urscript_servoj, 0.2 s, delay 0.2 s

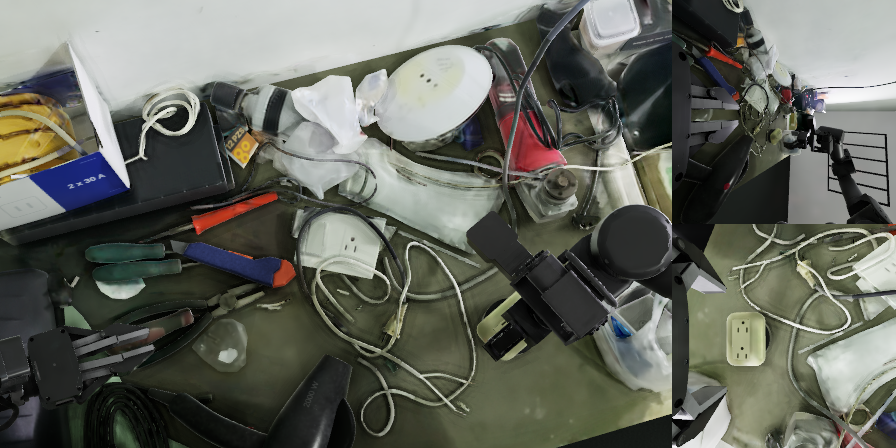R joints -48 -72 60 -120 -145 69 -73, 276 -270 87, 0 0 -100, 42 -91 0, 107. L joints -37 86 -61 -110 59 -13 -53, 361 211 202, 9 -94 -33, -100 -9 0, 15. Camera 180 17 1199, 25 -7 -96, -26 -96 0
servoj([-0.8443, -1.2562, 1.0442, -2.0919, -2.5339, 1.2018, -1.2673]) # right
rq_move(0) # right
servoj([-0.6481, 1.5044, -1.0576, -1.9191, 1.0263, -0.2350, -0.9228]) # left
rq_move(219) # left

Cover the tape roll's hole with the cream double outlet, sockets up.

halt
